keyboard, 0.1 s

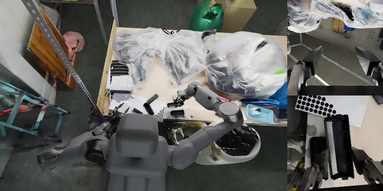R 305 1245 556, -26 96 0, -16 -4 99, 42. L -116 1173 512, 64 0 77, -76 12 63, 62. Camera 1342, 2 89 46, 100 -2 0

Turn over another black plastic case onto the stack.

R> d5 f2 x11 L> a4 w1 q1
